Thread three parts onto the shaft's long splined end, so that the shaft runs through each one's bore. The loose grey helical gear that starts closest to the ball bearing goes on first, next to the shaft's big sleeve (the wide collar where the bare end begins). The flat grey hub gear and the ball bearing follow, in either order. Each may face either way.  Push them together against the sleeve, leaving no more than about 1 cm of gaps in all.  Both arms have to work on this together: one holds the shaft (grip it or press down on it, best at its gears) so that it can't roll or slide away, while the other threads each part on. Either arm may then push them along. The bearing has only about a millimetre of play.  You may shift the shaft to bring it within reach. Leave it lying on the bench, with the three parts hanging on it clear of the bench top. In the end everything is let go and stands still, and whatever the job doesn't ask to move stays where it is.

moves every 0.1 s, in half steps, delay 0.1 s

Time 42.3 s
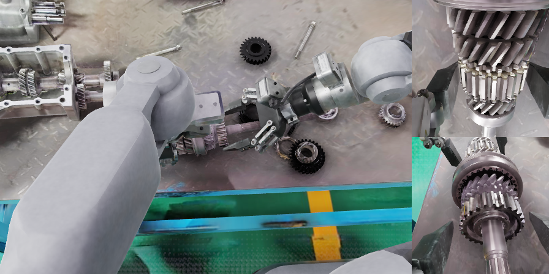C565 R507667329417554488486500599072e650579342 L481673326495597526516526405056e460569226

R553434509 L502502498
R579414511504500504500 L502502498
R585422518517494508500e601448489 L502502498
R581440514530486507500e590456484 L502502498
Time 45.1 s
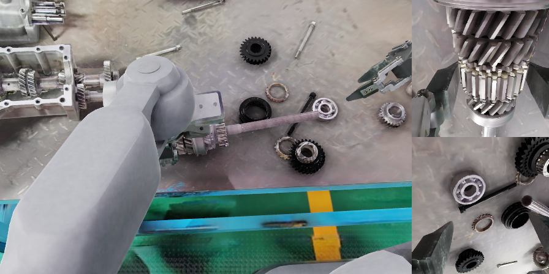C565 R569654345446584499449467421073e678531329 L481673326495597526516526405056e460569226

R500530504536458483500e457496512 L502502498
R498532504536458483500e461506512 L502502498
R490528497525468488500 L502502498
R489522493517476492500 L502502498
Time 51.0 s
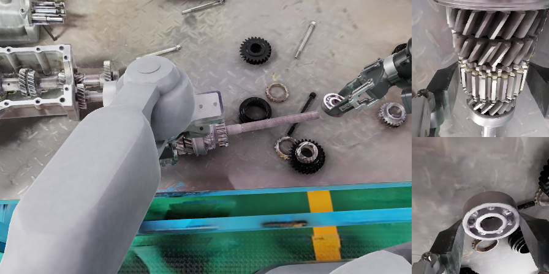C565 R564666345450587502453475416051e679552336 L481673326495597526516526405056e460569226

R506470503464544515490 L502502498
R508474501464544515490 L502502498
R508476503465544513490 L502502498
R508478499463544511490 L502502498
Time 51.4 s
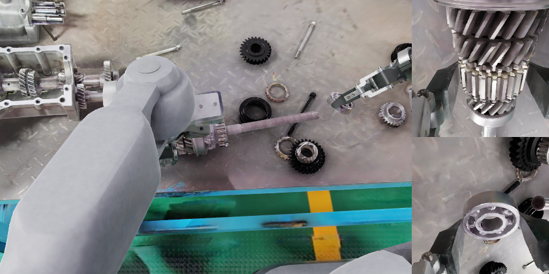C565 R566661343441581496431448449051e689556332 L481673326495597526516526405056e460569226

R506478501463544511490 L502502498
R508480499463544511490 L502502498
R508482499463542511490 L502502498
R508484497461540510490 L502502498
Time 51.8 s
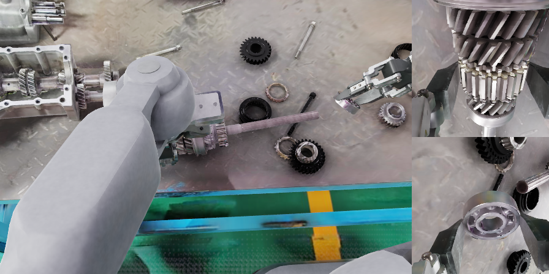C565 R567658342434575494426434490051e697560329 L481673326495597526516526405056e460569226

R508486499459540508490 L502502498
R508488499459542508490 L502502498
R506488501459540506490 L502502498
R506490497457538506490 L502502498
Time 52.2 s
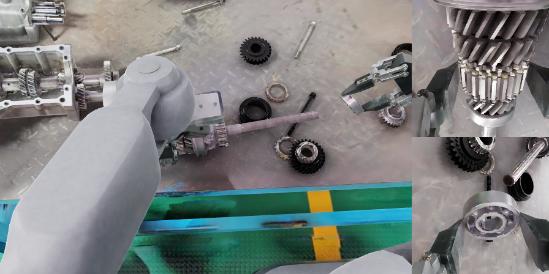C565 R569657340428569492433434533051e703564325 L481673326495597526516526405056e460569226

R504490500457538506490 L502502498
R504494500457538506490 L502502498
R502496498457536506490 L502502498
R502496498455536504490 L502502498
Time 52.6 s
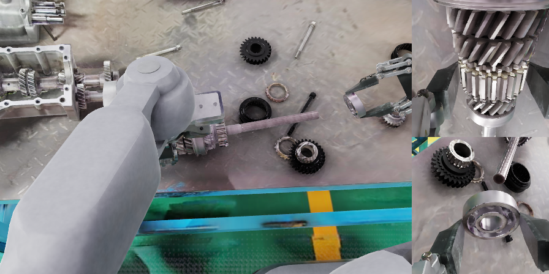C565 R570656338423563491449448569051e707568322 L481673326495597526516526405056e460569226

R500498498453534504490 L502502498
R498498500455534504490 L502502498
R499504506453534504490 L502502498
R495504508453534504490e498502502 L502502498
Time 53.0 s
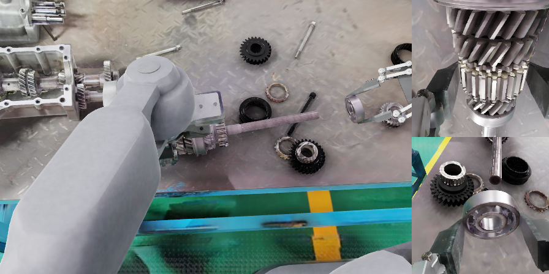C565 R569657336419558489470477593051e709572320 L481673326495597526516526405056e460569226

R495508508464526503490e489492509 L502502498
R495510506476516500490 L502502498
R495504510488508499490 L502502498
R497498510 L502502498
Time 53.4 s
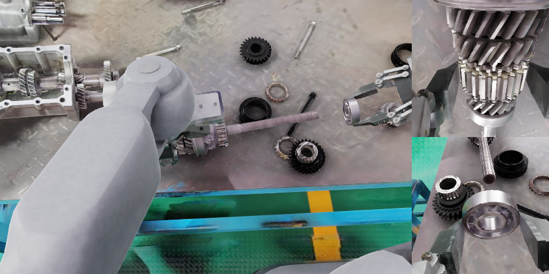C565 R568659336417555488486500599051e708573321 L481673326495597526516526405056e460569226

R497494508 L502502498
R499492508 L502502498
R499492508 L502502498
R497492508 L502502498
R499494508 L502502498
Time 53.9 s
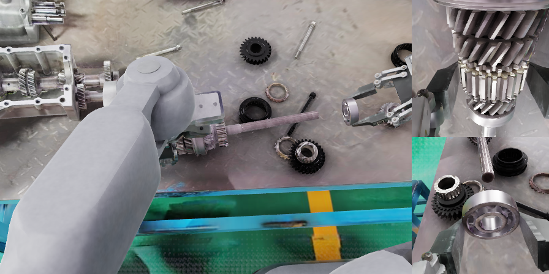C565 R568659336417555488487501599051e707573321 L481673326495597526516526405056e460569226

R499496506 L502502498
R500498504 L502502498
L502502498
L502502498
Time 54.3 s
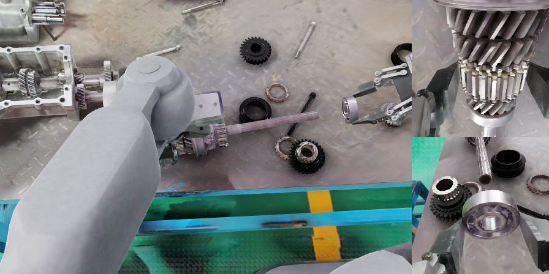C565 R568659337417555489487501599051e707573321 L481673326495597526516526405056e460569226

L502502498
L502502498
R496500500 L502502498
R490500499 L502502498
R486502497502500500490 L502502498
R490502497e485482515 L502502498
R493504493e483480514 L502502498
R491504493 L502502498
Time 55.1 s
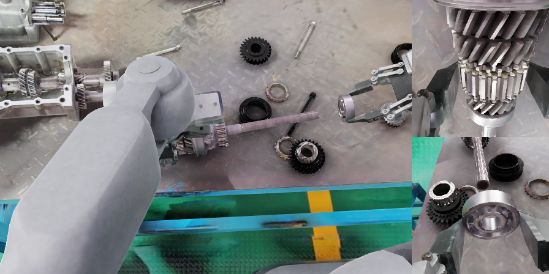C565 R566658337417554490487500599051e706572323 L481673326495597526516526405056e460569226

R489504493 L502502498
R492504495 L502502498
R492504497 L502502498
R490504497e483488512 L502502498
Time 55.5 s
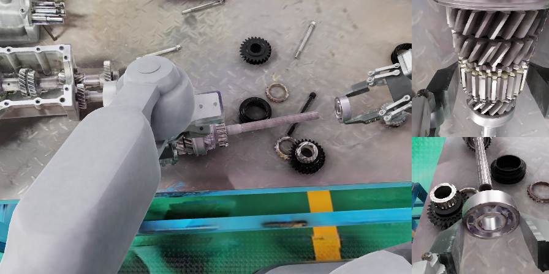C565 R564659337417554489487499599051e703571325 L481673326495597526516526405056e460569226

R486504495e480486516 L502502498
R492506497 L502502498
R494506497 L502502498
R492504499 L502502498
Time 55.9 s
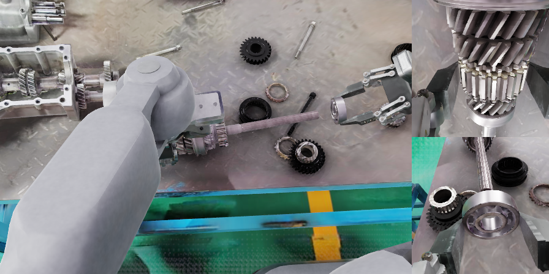C565 R562659336417555489487500599051e701569326 L481673326495597526516526405056e460569226

R488504497 L502502498
R492504497 L502502498
R492506497 L502502498
R490506497e483492510 L502502498
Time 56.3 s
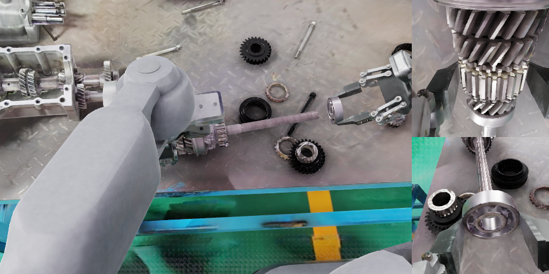C565 R561659336417555489487499599051e700569327 L481673326495597526516526405056e460569226

R486506495e481492512 L502502498
R492504497 L502502498
R492504497 L502502498
R492504499 L502502498
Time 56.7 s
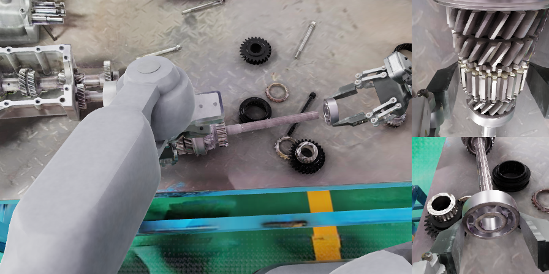C565 R559659336417554489487500599051e697568329 L481673326495597526516526405056e460569226

R488506497 L502502498
R492506497 L502502498
R492506497 L502502498
R490506497 L502502498
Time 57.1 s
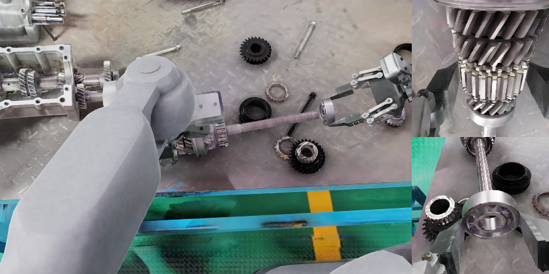C565 R557659336417555489487499599051e696569330 L481673326495597526516526405056e460569226

R486504497e481494510 L502502498
R492504495e485492509 L502502498
R494504497 L502502498
R492506499 L502502498
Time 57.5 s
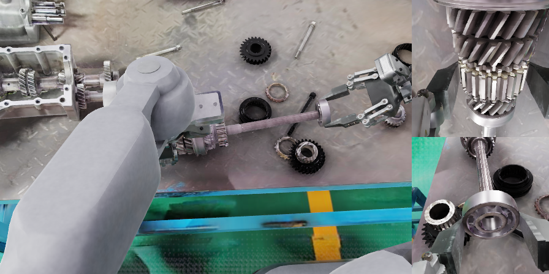C565 R555660335417554489487500599051e694568331 L481673326495597526516526405056e460569226

R488506497 L502502498
R500500500 L504502498
R500500500 L504502496
L504502496
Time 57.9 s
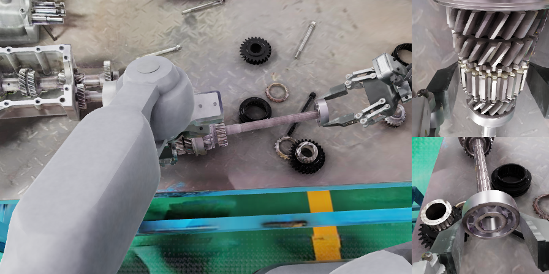C565 R555660336417555489487500599051e693568332 L481673326495597526516526405056e460569226

L504502498
L504502498
L504502496
R503504494 L504502496
R507506493 L504502498
R507506493 L504502498
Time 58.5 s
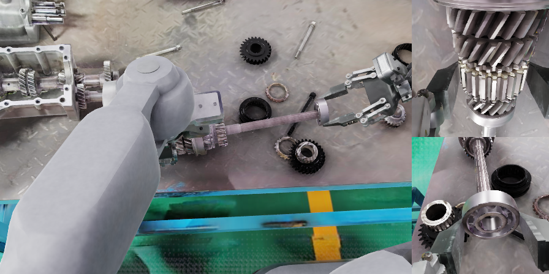C565 R555660336417555489487500599051e693568331 L481673326495597526516526405056e460569226

R503504494 L504502496
R500502496 L504502496
R496504496 L504502498
R490504495 L504502498
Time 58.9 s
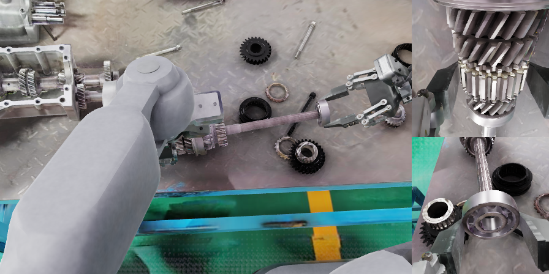C565 R555660336417555489487500599051e693568331 L481673326495597526516526405056e460569226

R488504495 L504502496
R488502499e483494508 L504502496
R488502501e483492508 L504502498
R490502501 L504502496
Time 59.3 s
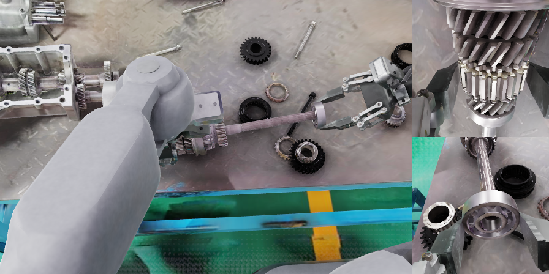C565 R553661335417554489487500599051e691568332 L481673326495597526516526405056e460569226

R496502502 L504502496
L504502496
L504502496
L504502496
L504502496
L504502496
L504502496
L504502496
R482502498 L504502496
R462504495 L504502496
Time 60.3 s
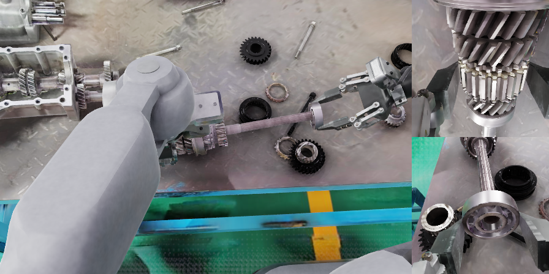C565 R552661335417555489487500599051e689568334 L481673326495597526516526405056e460569226

R441506490500498504490 L504502496
R429508487499498508490 L504502496
R453506492497500506490 L504502498
R453506490497500506490 L504502496
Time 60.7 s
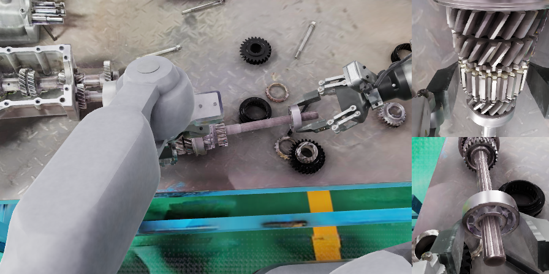C565 R541662333416553489487499599051e681572337 L481673326495597526516526405056e460569226

R438508492499500508490e444516517 L504502496
R449508489499500506490e448508515 L504502496
R453512490500498504490 L504502496
R442514493499500506490 L504502496
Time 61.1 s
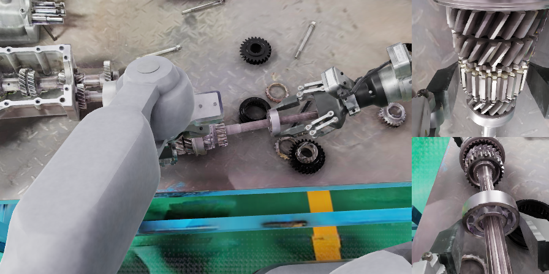C565 R532664332414549489487499599051e672575339 L481673326495597526516526405056e460569226

R451510491 L504502496
R463510493 L504502498
R466512497 L504502498
R464510495 L504502496
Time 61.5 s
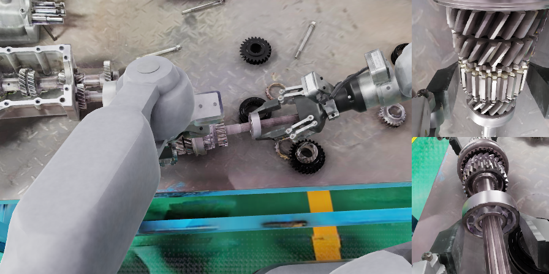C565 R523665331412546488487499599051e665579341 L481673326495597526516526405056e460569226

R470510495e465502505 L504502496
R474508496e468500503 L504502498
R478508496 L504502498
R484506497 L504502496
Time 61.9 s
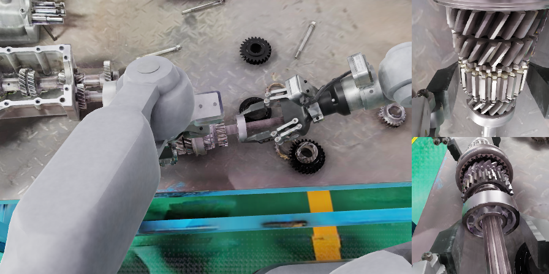C565 R516666330412546489487499599051e659579341 L481673326495597526516526405056e460569226

R488506499499500494490 L504502496
R488506499499500490490 L504502498
R490506499501500488490 L504502498
R494506499503500492490 L504502498
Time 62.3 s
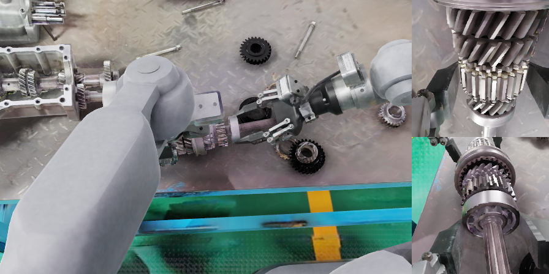C565 R513666330414550488487500599051e655579342 L481673326495597526516526405056e460569226

R494504499503500494490 L504502496
R492504497501500492490 L504502496
R490504497501500492490 L504502498
R494504499 L504502498
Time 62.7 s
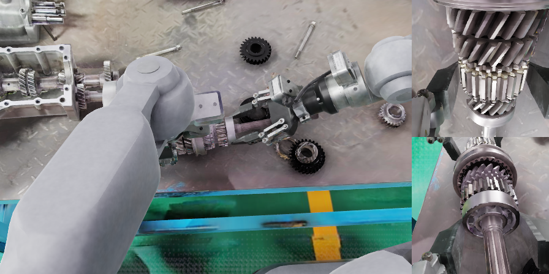C565 R512667329416554489487500599051e652577342 L481673326495597526516526405056e460569226

R496504500 L504502496
R498504500 L504502496
R498504500 L504502498
R498504500 L504502498
L504502498
L504502498
L504502498
R500504500500500498528 L502500498500500498528
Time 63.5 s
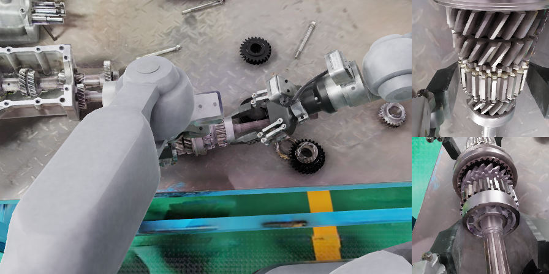C565 R512667329417555489487500599051e652576342 L481673326495597526516526405056e460569226

R502502500500500498528 L500500500500500498528
R502502500500500500526 L498500500500500500525
R502500500500500500511 L493498505502500502510
R516490501 L496476502
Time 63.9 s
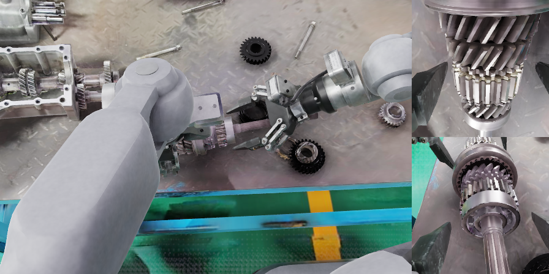C565 R512667330417555489487500599078e652576342 L482674325496597525516525404082e460569225

R530480503 L498456496
R550462507e562480498 L512422497
R564450504e577472493 L526402496
R568438506 L546398502
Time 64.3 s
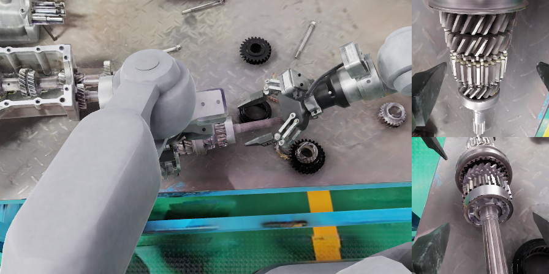C565 R518662331417555489487500599079e659573342 L483665321496597523516523404083e462570221

R568436506 L558406505506500501500
R568436506 L575422509
R568438506 L583432514
R546456504 L565456512
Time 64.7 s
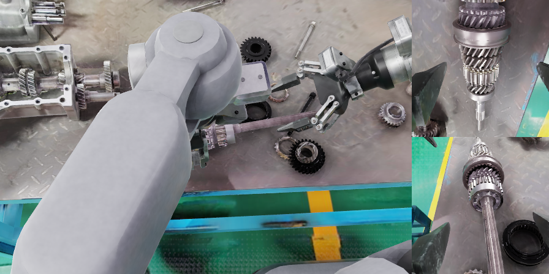C565 R532650332417555489487500599079e673564339 L496649320496597523517524404083e462572221

R526474502e533492489 L535474511
R514486497e521500492 L515486509
R510490497 L513488511
R509494495 L511488509
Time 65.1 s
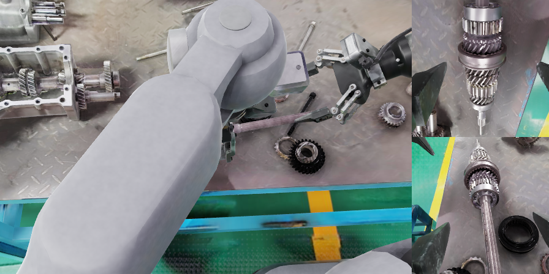C565 R537645333417555489487500599079e680561337 L504645321496597524516524404083e460571226

R508492497 L509488509
R510492497 L509488509
R510492499 L509488509
R508494499 L507490509
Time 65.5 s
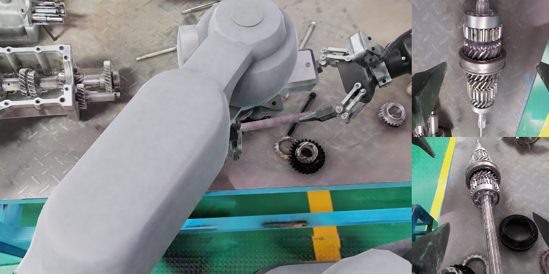C565 R538644333417555489487500599079e682560336 L506644321497597524516524404083e460571228

R504498496 L501492508
R502500496 L499492508e500490502
R502500496 L499492510e500490502
L497494508
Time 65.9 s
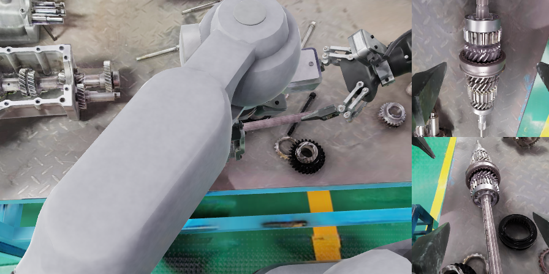C565 R539643333417555489487500599079e683560336 L507644321497597525515525404083e460570228

L499496506
L498498504
L500498504
hold
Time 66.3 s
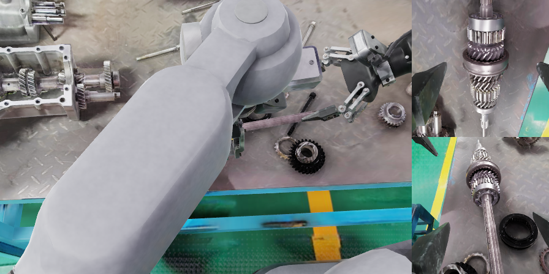C565 R539643333417555489487500599079e683560336 L506643322497597526515526405083e460570228

hold
hold
hold
hold
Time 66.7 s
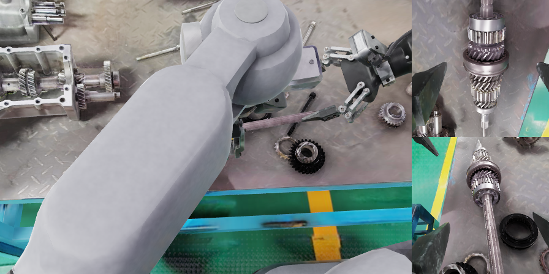C565 R539643333417555489487500599079e683560336 L507643322497597526515526405083e460570228

hold
hold
hold
hold
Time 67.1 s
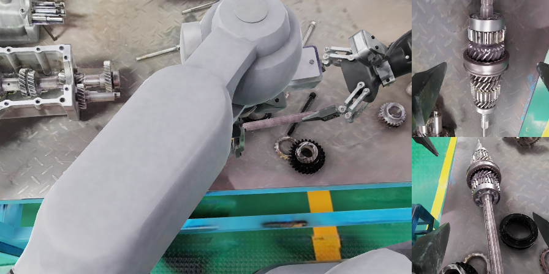C565 R539643333417555489487500599079e683560336 L507643322497597526516526405083e460570228

hold
hold
hold
hold
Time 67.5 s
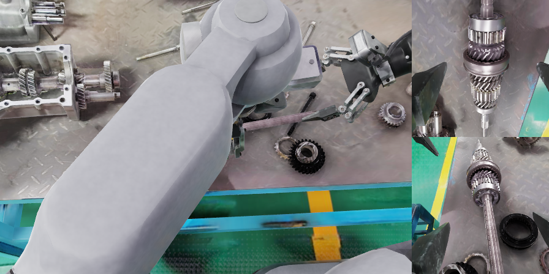C565 R539643333417555489487500599079e683560336 L507643322497597526516526405083e460570228

done
